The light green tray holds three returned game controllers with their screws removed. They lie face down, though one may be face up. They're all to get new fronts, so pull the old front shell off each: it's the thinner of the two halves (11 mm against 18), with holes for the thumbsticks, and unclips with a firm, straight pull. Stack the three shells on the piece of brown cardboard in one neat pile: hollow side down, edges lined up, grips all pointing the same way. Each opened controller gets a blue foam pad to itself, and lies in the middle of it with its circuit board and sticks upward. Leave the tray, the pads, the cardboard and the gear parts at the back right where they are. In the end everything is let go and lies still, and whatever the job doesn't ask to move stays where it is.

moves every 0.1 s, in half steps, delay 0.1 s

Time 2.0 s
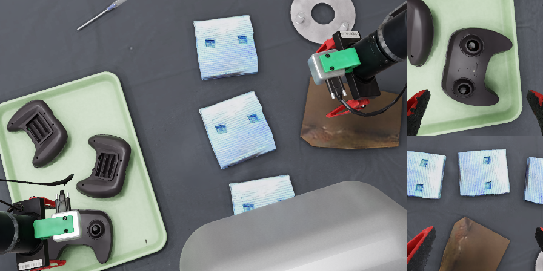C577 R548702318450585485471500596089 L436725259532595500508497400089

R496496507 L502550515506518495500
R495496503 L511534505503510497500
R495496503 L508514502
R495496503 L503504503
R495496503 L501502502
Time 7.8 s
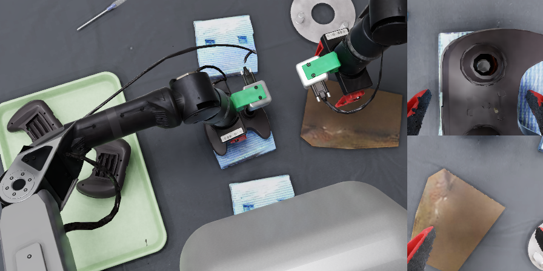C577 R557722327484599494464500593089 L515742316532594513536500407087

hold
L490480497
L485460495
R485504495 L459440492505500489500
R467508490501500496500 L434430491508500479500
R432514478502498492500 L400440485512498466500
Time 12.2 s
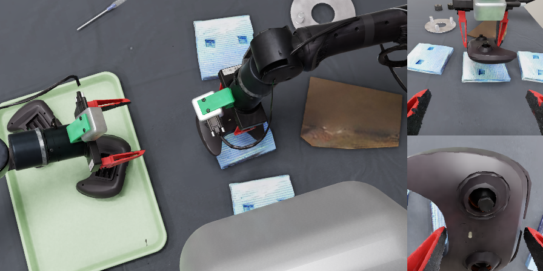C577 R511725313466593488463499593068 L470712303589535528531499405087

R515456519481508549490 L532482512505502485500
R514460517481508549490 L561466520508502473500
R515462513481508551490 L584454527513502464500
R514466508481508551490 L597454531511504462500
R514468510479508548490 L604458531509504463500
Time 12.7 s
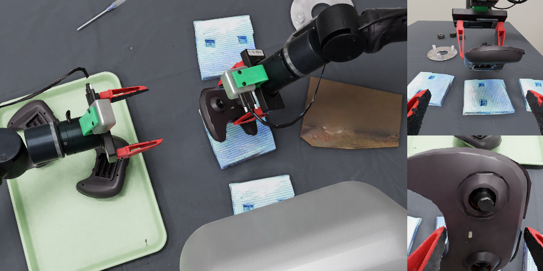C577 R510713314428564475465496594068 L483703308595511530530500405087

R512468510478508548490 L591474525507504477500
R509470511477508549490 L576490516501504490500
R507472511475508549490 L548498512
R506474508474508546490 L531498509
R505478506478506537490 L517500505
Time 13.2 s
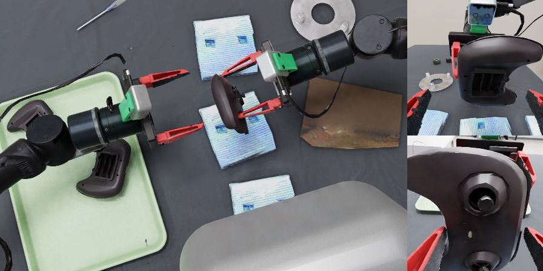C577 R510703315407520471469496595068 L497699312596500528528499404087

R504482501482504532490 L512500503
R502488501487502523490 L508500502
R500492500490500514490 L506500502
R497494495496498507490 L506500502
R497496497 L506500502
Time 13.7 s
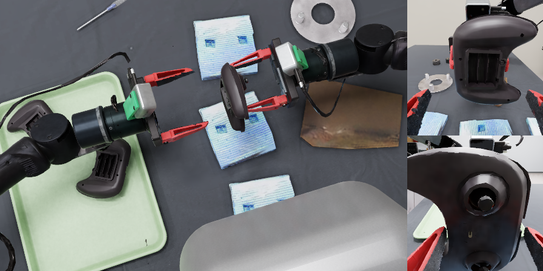C577 R511700316404501472472500596068 L498699313596500528528499404087

R497496497 L506500502
R497496497
R497494497
R499496498
hold
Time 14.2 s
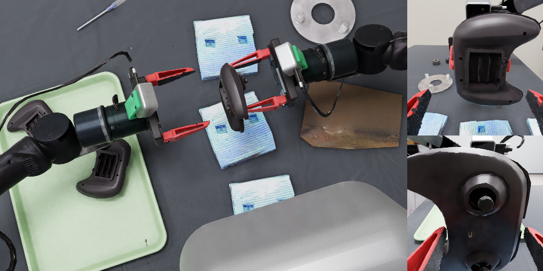C577 R511700316404501471471500596068 L499699313596500528528499404087

hold
hold
L521498500502498501500
L543498502504496501500
L556496502
L555496506
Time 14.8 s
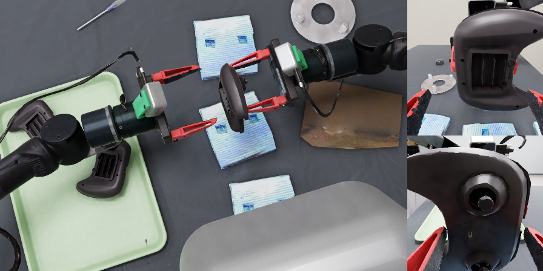C577 R511700316404500471471500596068 L504700314595500531531501405087

L539496508
L527496506
L512498503
L506498502
hold
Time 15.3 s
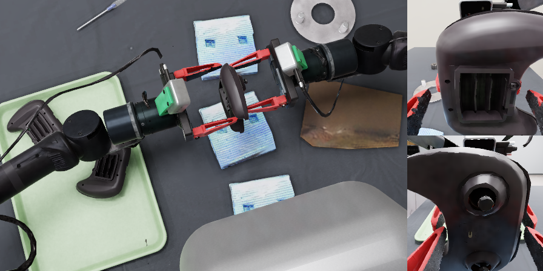C577 R511700316404500471471500596068 L510699315595500530530501405087

hold
L499500502500500500460
L500500500500500500460
L500500500500500500460
L500498500500500500460
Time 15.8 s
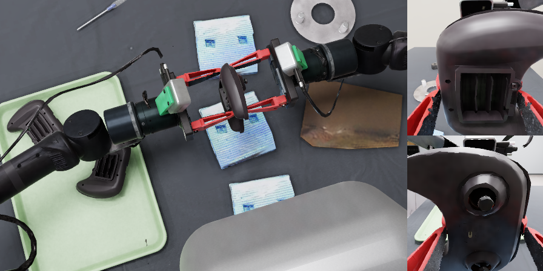C577 R511700316404500471471500596068 L510699315595500530530501405067

L500500500500500500460
L499500502500500500460
R510500503
R521500506
R531500509
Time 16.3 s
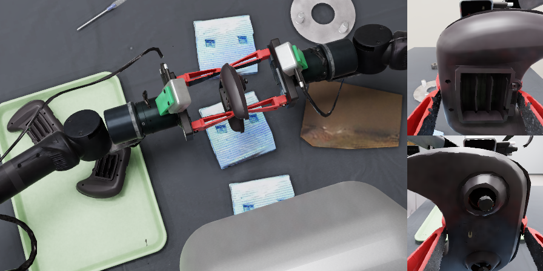C577 R512700316404500471471500596068 L511699315596500530530501404067

R538502511
R549502519 L493502502
R560504524 L489504503
R548506527501506496490 L486506506
R528506519501506496490 L491504503500498500460
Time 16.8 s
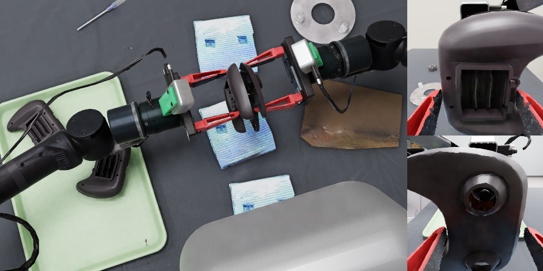C577 R520700318404500471470501596068 L510699316595500531531501405064

R508504507 L507496496501502498460
R503502503 L512494493501504498460
R503502503 L512494493501504498460
R503502503 L510496495
L506498495
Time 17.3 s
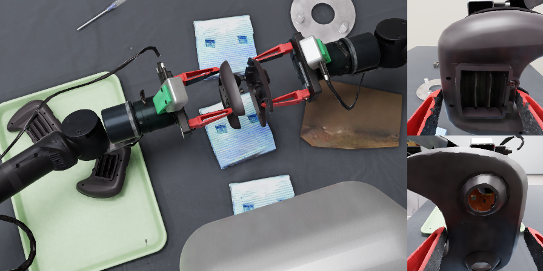C577 R520700318404500471471501596068 L509700316595500531531501405064

L502498499
hold
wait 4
R506504500502500494490
R511508499501500490490
R522514502503502482490
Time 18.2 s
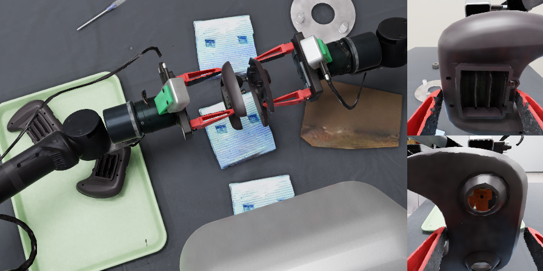C577 R522701319404504471471502596068 L510699316595500530530501405064

R529520502505504475490
R547528504509506463490
R561534506510508453490
R570538510513508448490
R570538510516508446490
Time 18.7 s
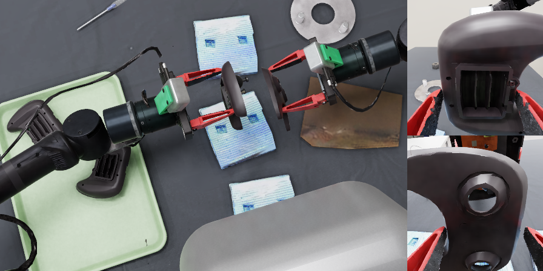C577 R532710319410535475476508597068 L510699316595500530530501405064

R569536508514506446490
R567536505513506448490
R567538507513506448490
R566538503512504447490
R564538502512504445490
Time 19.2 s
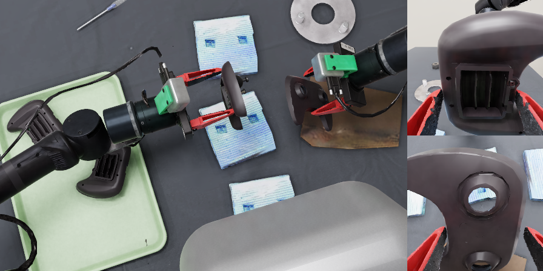C577 R552723321441579487489508599068 L510699316595500530530501405064

R562540504512504445490
R558540501510502447490
R552542499507502448490
R549552498507502450490
R545564495507502450490
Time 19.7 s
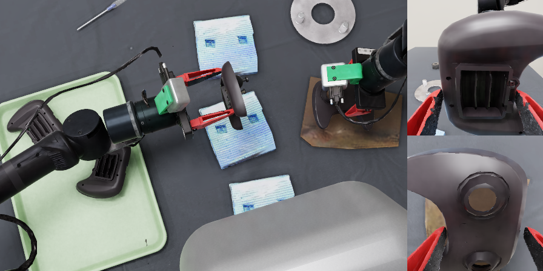C577 R570733323485599498499501600068 L510699316595500530530501405064

R524568488503500468490
R501568488500498485490
R495548488
R495530488
R494516492
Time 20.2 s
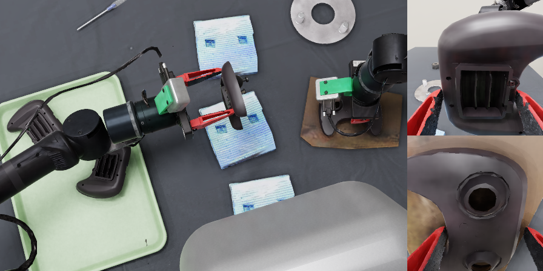C577 R575746322502600500500500600068 L510699316595500530530501405064

R495510496
R493508496
R493506496
R492504498499498502521
R492504498499498502521
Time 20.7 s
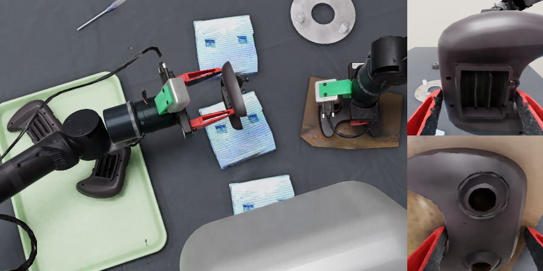C577 R575747322502600500500500600070 L510699316595500530530501405064

R495504496499498502518
R495502496
hold
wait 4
R500476500
R500450500
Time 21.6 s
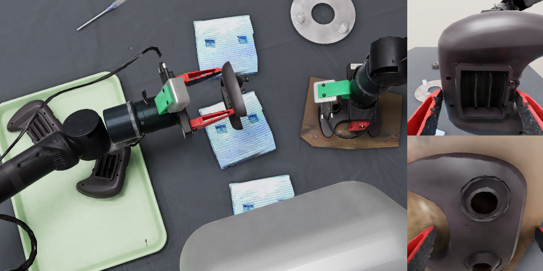C577 R574747322501600500499500600088 L510699316595500530530501405064

R481430501498498522500
R469422507496498543500
R468434509495500553500
R467446511494500555500
R467456507492500556500
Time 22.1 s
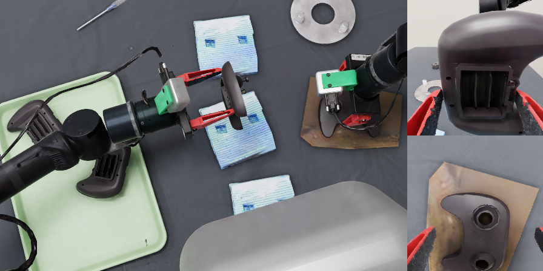C577 R562731320466594493491504600088 L510699316595500530530501405064

R467460507492502556500
R467462505490502555500
R466466502488500555500
R464468502488500555500
R462468501488500555500
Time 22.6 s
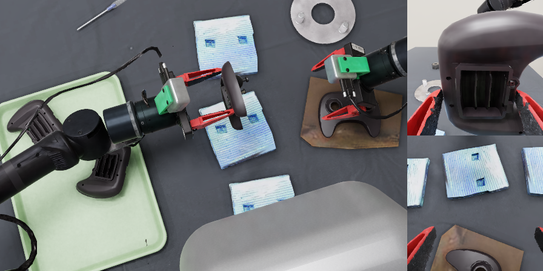C577 R550720321424563484483504598088 L510699316595500530530501405064

R460470501486500554500
R456470500483500556500
R451470496485496556500
R448470493485494556500
R446468492485494558500
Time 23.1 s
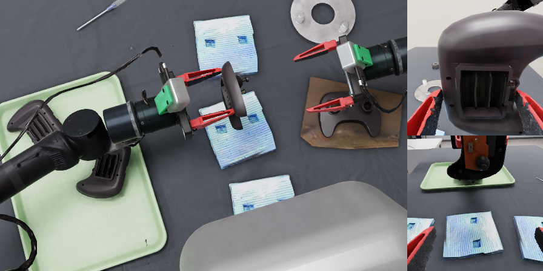C577 R540709322404516479478500598088 L510699316595500530530501405064

R442468491485492558500
R433466488485492556500
R421462485486492554500
R419466478489492536500
R423474477494494521500
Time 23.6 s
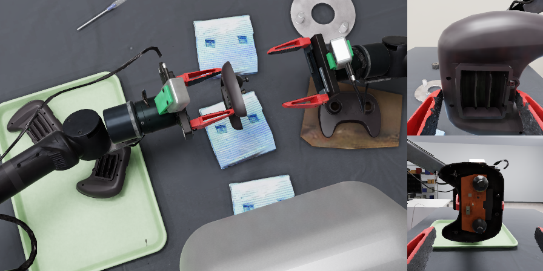C577 R527701321407474475474498597088 L510699316595500530530501405064

R456482487497496510500
R483492495
hold
hold
R503498503
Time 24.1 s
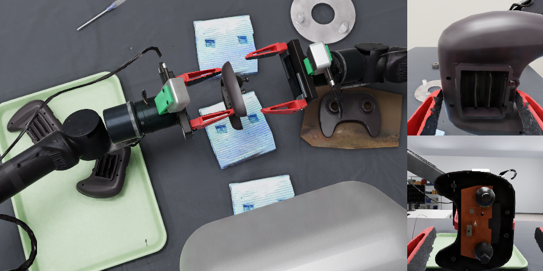C577 R519699318410467473472498596088 L510699316595500530530501405064

hold
R478494498498498499500
R456490495499496498500
R445484488
R447478482
R463482483
R474486488
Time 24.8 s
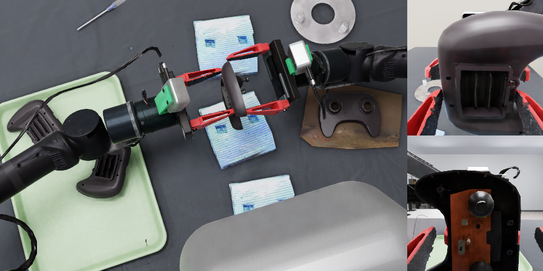C577 R510696316409468472471500596088 L510699316595500530530501405064

R485492494
R491494495
R495496496
R497496497
R496496499499498502460
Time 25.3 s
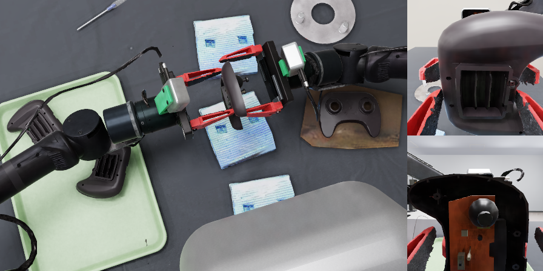C577 R509696316409468472471500596088 L510699316595500530530501405064

R496496499499498502460
R497496497500500500460
R498498499500500500460
R500498500500500500460
R500498500500500500460
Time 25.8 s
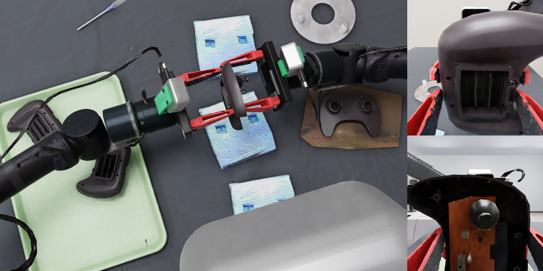C577 R508696315410468472470500596069 L510699315595500530530501405064

hold
L500500500500498500525
L500500500500500500525
L500500500500500500521
hold
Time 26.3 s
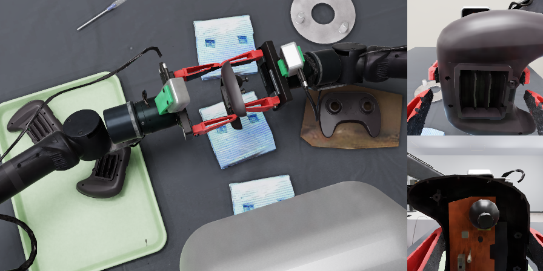C577 R508695315410468472470499596069 L510699315595499530530501405087

hold
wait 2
L477500493
L454500486
R502510494502496492490 L421508479511502514500
R503518488507494483490 L403516475521504527500
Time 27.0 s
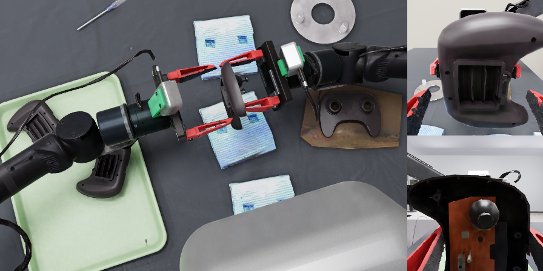C577 R508696315409469471469501595069 L504700312596501528528504404087

R510528482515490471490 L412518480532506539500
R516534480520488462490 L429520485537508544500
R521538477524490455490 L443518487537514544500
R522540475524490453490 L448516487537516542500
R523540471524490453490 L447516488537518542500
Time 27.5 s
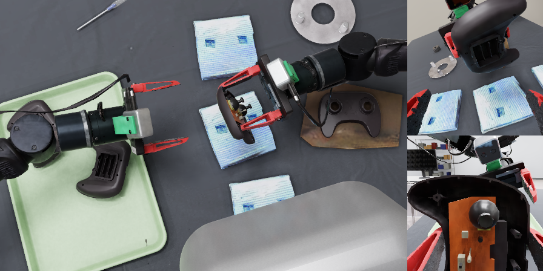C577 R510706307409506459459501591069 L488706308593528523510541409087

R523542471525492451490 L448516487536522542500
R523542465524496453490 L448516487534524541500
R524540461524498453490 L448516487534526539500
R524542453524502453490 L450518487532530539500
R526540449524502453490 L450518487530532538500
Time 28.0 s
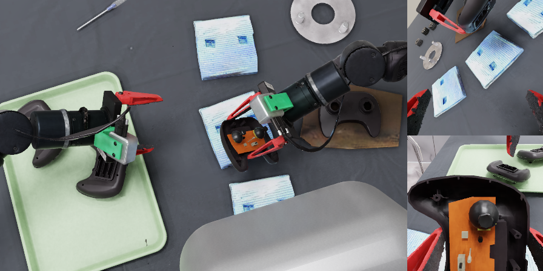C577 R515719297424553462459507591069 L477711303583555514471562427087

R525540443524508455490 L450516487530534538500
R523540438524512455490 L448516487528536538500
R520538427521512456490 L450518485527538537500
R518540420521514458490 L452518488525540535500
R513550420518514461490 L452516486521542533500
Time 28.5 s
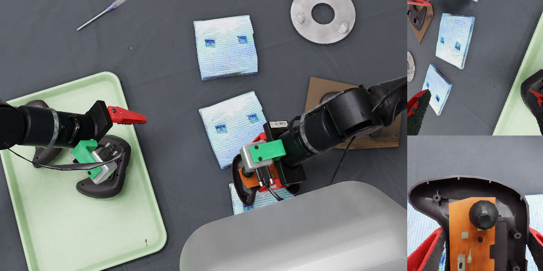C577 R524730284452586486477503597069 L465717299564576505431561461087

R509558419515512465490 L452516488519542533500
R501560440508506479490 L452518488518546532500
R490556455500498494490 L456518487514548531500
R496542480 L462524487512546529500
R501528496 L466530488511546526500
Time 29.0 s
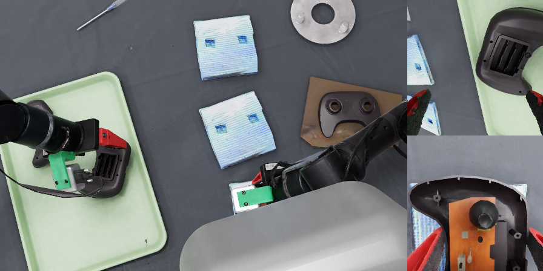C577 R526743272467594493482501598069 L453723295541591496409541502087

R498514499 L483544489507532519500
R499510504 L503556490503518511500
R497506503 L509540490499508504500
R497506503 L507516492
R497504503502502501520
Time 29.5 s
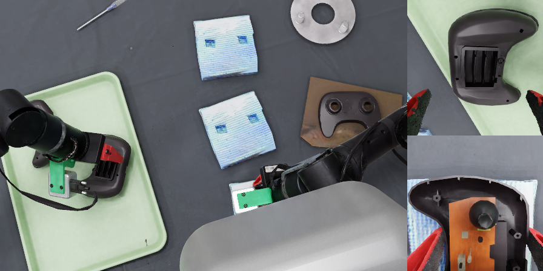C577 R526744272467594494482501598069 L451731294531595493407532518087

R497504503502502501520
R497502503502500501517
hold
hold
hold
